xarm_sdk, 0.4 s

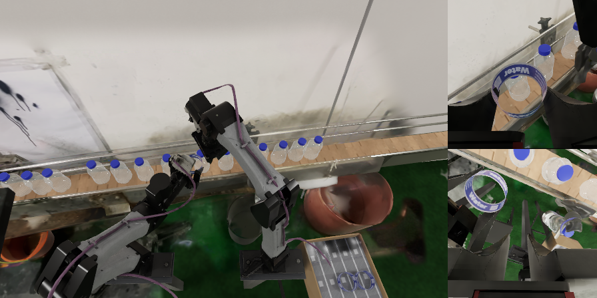R 287 -26 253, 27 14 -95, 48 -88 0, 27. L 306 45 175, 86 -51 -11, -52 -85 -13, 64. Camera -125 -43 954, 54 -2 -84, -3 -100 1
right.set_servo_cartesian([286.8, -25.9, 252.6, 179.9, -17.6, 29.0])
right.set_gripper_position(266)
left.set_servo_cartesian([306.2, 44.9, 174.8, -129.0, -80.1, -82.0])
left.set_gripper_position(624)

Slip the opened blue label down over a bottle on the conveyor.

right.set_gripper_position(267)
left.set_servo_cartesian([357.4, 126.1, 170.8, -140.3, -79.9, -62.1])
left.set_gripper_position(526)
